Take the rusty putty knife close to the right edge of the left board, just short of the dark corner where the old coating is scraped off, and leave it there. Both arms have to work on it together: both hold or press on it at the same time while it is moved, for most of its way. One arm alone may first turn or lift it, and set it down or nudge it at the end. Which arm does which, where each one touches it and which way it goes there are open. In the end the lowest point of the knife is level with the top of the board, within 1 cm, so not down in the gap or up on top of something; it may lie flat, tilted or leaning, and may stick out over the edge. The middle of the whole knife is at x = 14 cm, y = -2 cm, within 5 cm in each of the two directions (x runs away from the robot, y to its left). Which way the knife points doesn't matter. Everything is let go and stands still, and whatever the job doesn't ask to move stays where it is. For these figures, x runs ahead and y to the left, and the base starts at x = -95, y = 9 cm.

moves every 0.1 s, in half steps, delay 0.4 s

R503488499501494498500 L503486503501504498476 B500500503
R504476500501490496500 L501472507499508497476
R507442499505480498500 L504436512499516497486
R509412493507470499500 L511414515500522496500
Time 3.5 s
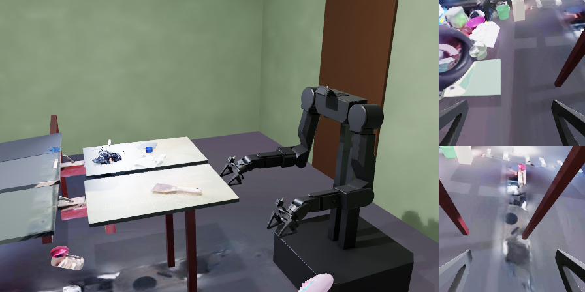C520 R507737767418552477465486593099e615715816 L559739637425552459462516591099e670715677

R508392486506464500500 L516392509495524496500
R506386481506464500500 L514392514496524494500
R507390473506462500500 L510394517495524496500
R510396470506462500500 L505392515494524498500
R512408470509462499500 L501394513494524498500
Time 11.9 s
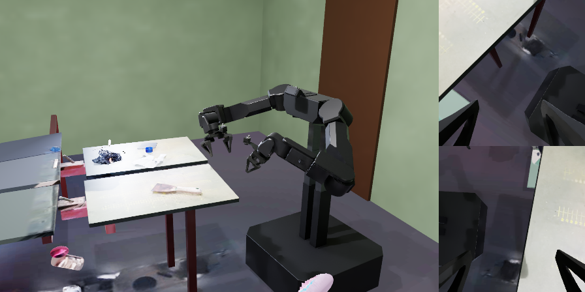C520 R503675706529583453415500447099e499645803 L535679672450583526546500589074e625665625

B517488507
B517488507
B517488507
B517488508
B517488508
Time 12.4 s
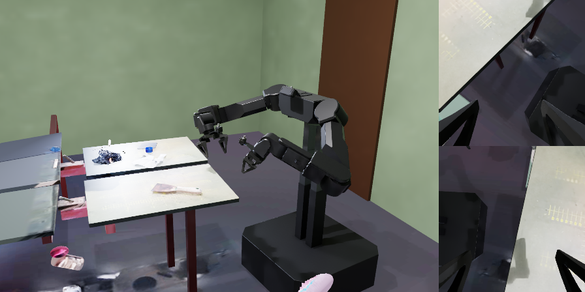C520 R497675704530583453416500446099e492645801 L530679671450583525545500589074e621665626

B517488508
B517488507
B518488507
B518488507
B518488507
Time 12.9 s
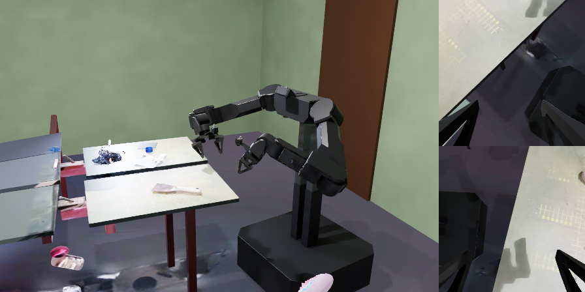C520 R492675702531583454417500444099e485645798 L526679669449583524543500590074e617665626

B517488507
B517487507
B517488507
B517488508
B517488508
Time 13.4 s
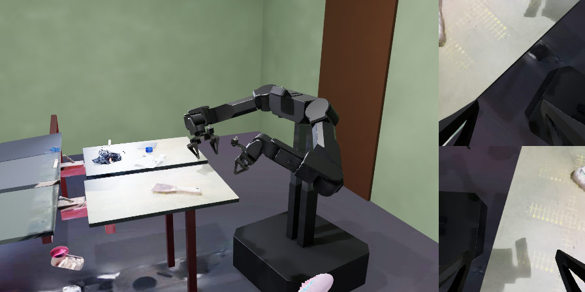C520 R487675700532583454418500443099e478645796 L521679668449583523542500591074e614665626

B517488508
B517488507
B517488507
B517488507
B517488507
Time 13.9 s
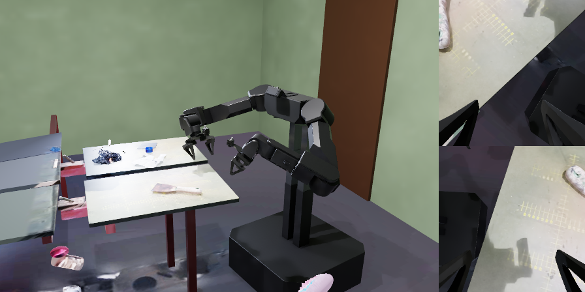C520 R482675697533583455419500441099e471645793 L517679666448583522540500592074e610665626

B517487508
B517487508
B517487507
B517488507
B517488507
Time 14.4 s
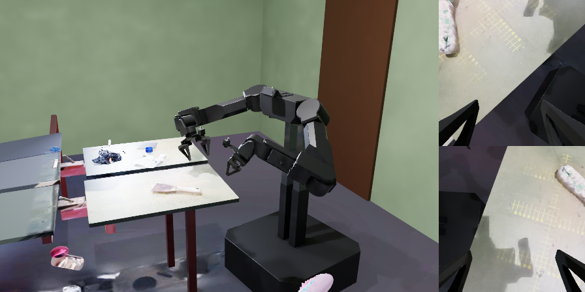C520 R477675695533583455420500440099e465645791 L512679664448583521538500592074e606665626

B517488507
B517488508
B517488508
B518488507
B518488507
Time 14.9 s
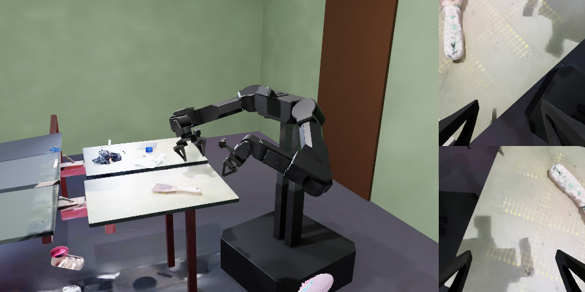C520 R472675693534583456421500438099e458645788 L508679663448583521537500593074e602665626

B518488507
B517488507
B517488507
B517488507
B517488508
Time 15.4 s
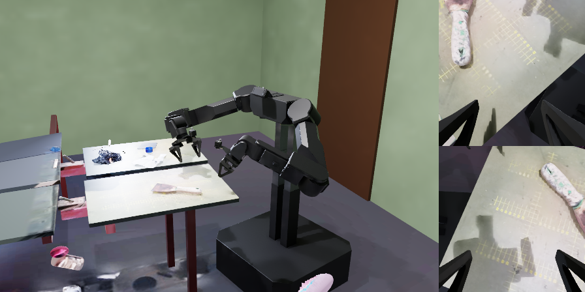C520 R467675690535583457423500437099e451645785 L504679661447583520535500594074e599665625

B517487508
B517487508
B517487507
B517488507
B517488507
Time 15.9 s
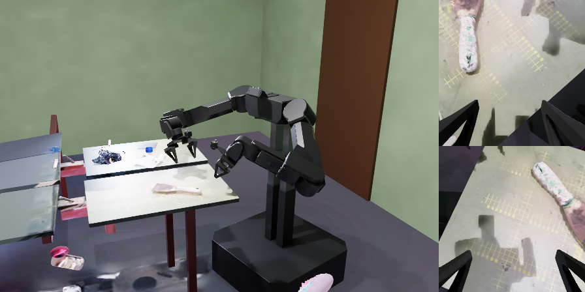C520 R462675687536583457424500435099e445645782 L499679659447583519533500594074e595665625

B517488507
B517488507
B517488507
B517488507
B517488508
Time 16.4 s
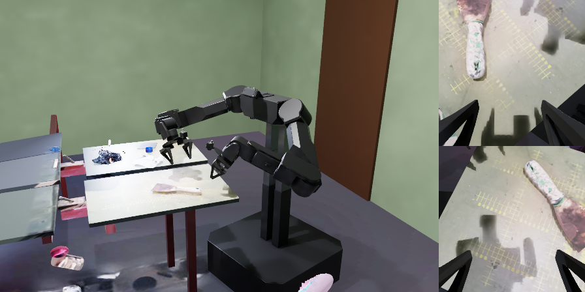C520 R458675684536583458425500434099e438645779 L495679657447583518531500595074e591665625

B517488508
B517488508
B517488507
B517488507
B517487507
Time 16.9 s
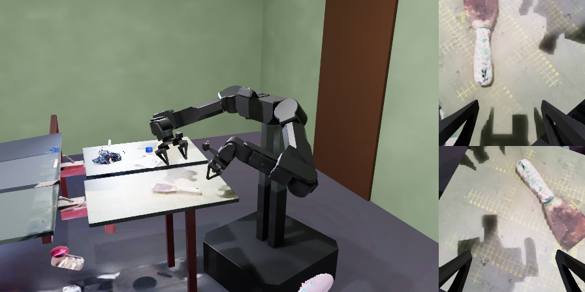C520 R453675682537583459426500433099e432645776 L491679654446583517530500595074e588665624

B517487507
B517487507
B517488507
B517488507
B517488507
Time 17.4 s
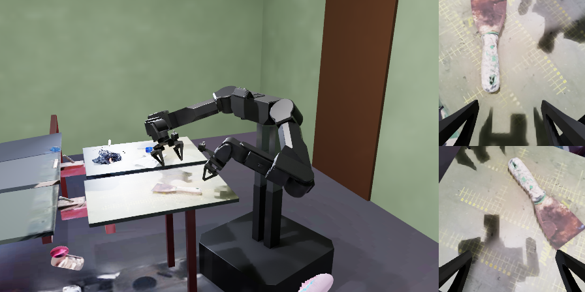C520 R448675679538583459427500431099e425645773 L486679652446583516528500596074e584665624

B517488508
B517488508
B517488508
B517488508
B517488507
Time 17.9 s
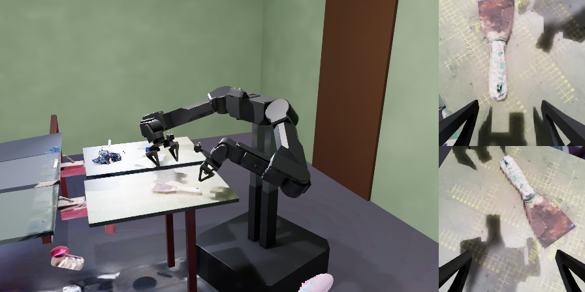C520 R444675676539583460429500430099e419645769 L482679650446583515526500596074e580665623

B517487507
B517487507
B517487507
B517488507
B513491505
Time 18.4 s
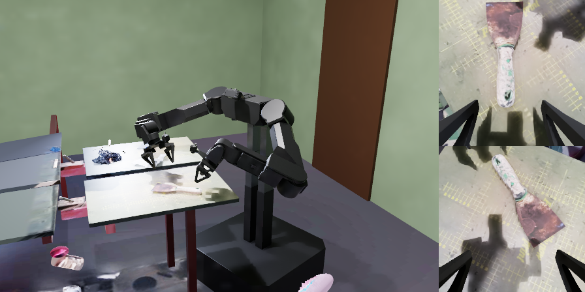C520 R439675672539583461430500429099e413645766 L478679647446583514524500597074e577665623

B508493503
B504496502
hold
hold
hold
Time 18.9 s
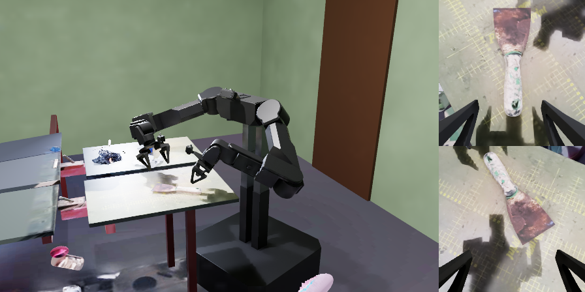C520 R434675670540583461431500428099e407645762 L474679645445583513523500597074e573665622

L493522504
L489540509501498499500
L493540513e498490496
L500546511504500496500e505484494
L503540506
L505532489
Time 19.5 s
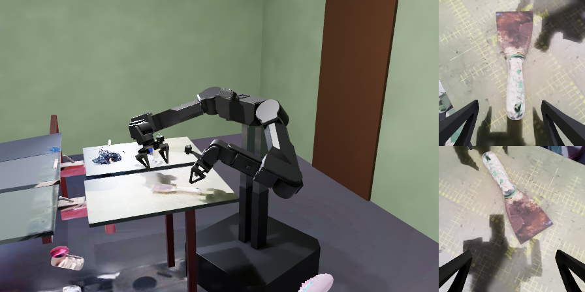C520 R434675669540583461431500427099e406645762 L473679644444582511522502597074e572665622

L504532493
L507532496
L508532500e508490497
L507532498e507488496
L508528494
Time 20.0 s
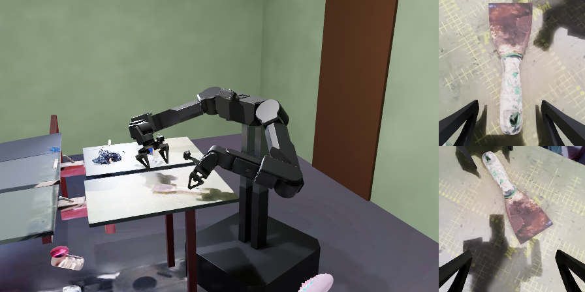C520 R434675669540583461431500427099e406645762 L471686647444582513523500597074e573664621

L503516491
L501514493
L504514493
L504510496
L504508496
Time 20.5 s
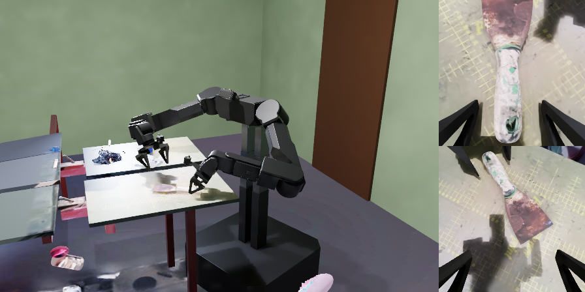C520 R434675669540583461431500427099e406645762 L472692648445582514523499597074e573664621

L504508496
L504508496
L504510496
L504510496
L504510496
L504508496
L504508496
L504506496
L504506496
L503506497
L503506497
L503504500
L503504500
L503504500
L503504500
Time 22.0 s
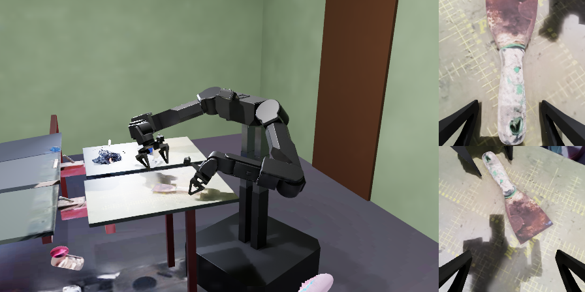C520 R434675669540583461431500427099e406645762 L472692646445582513522500597074e574664621

L501504501
L501504501
L501504501
L501504501
L501504501
hold
L501504501501500499495
L501502501501500499495
L501502501500500500490
L499500501500500500490
L500502503500500500490
L500500503500500500490
L500500503500500500490
L500500503500502500490
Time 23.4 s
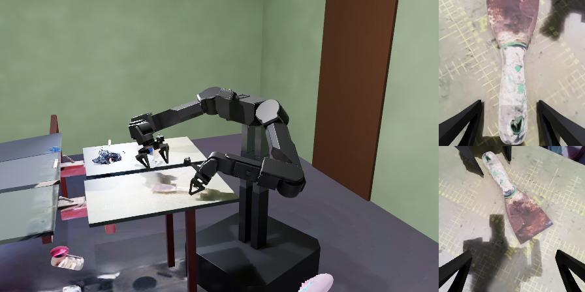C520 R434675669540583461431500427099e406645762 L472693646445583513522500598063e574664621

L502500504500502500490
L500500503500500500490
L500500503500500500490
L500500503500500500490
L500500503500502500490
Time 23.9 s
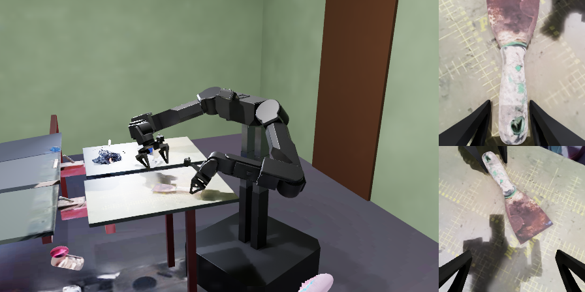C520 R434675669540583461431500427099e406645762 L472693646445583512522500598043e574664621

L500500506500502500495
L500500503500500500495
R503502497 L499498501501504501495
R504502496 L500496500500508500505
R513506493 L497492492501514499500
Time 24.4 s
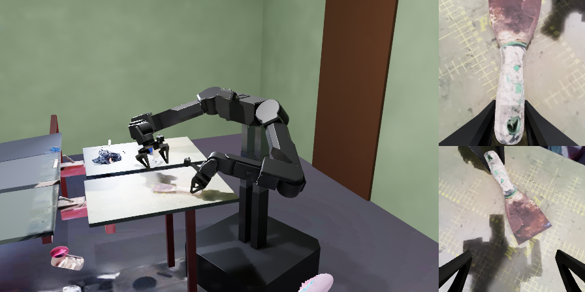C520 R434675669540583461431500427099e406645762 L472693646445583512522500598032e574664621

R517510488e498482493 L494486486501520499500
R524512484e500482486 L491486475500522500500
R521516487503498506500 L488486469499524501500
R524508484 L485488464499526501500
R529510484 L481490468499526501500
